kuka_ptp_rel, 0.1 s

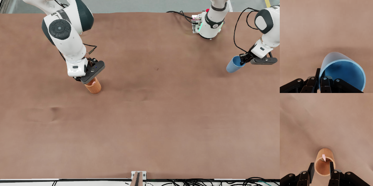R joints 13 6 18 -114 -2 120 -16, 494 -234 256, 0 0 -100, 75 -66 0, 35. L joints 6 -14 16 -161 3 146 19, 340 652 118, 0 -6 -100, 1 -100 6, 6. Camera 872 27 1026, -35 -1 -94, 0 100 -1

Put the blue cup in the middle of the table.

R: GRIP(35.1)
L: PTP_REL {A1 -0.03, A2 -0.01, A3 0.06, A4 0.00, A5 0.03, A6 -0.06, A7 0.02}
L: GRIP(0.0)
